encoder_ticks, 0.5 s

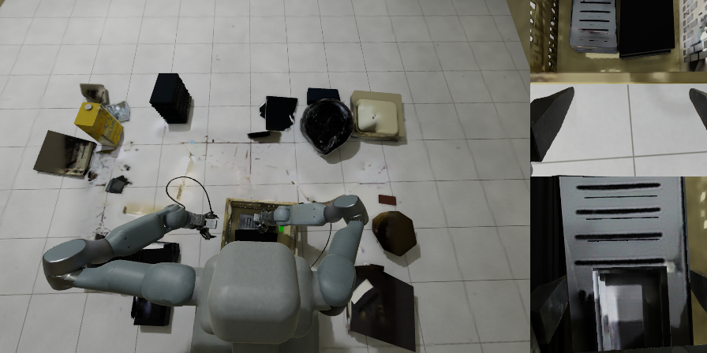R joints -5 64 -94 85 49 -19 -3, 286 22 31, 1 44 -90, 100 -3 0, 89. L joints -20 -5 98 -120 -20 13 36, 225 222 230, -1 -44 -90, -100 3 0, 90. Camera 77 -9 1464, 33 0 -94, 4 -100 2
1991,2776,979,3015,2602,1832,2012,89,1824,1994,3160,680,1821,2195,2454,90

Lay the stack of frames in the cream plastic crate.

2002,2768,981,3035,2603,1822,2016,90,1824,1994,3160,680,1821,2195,2454,90
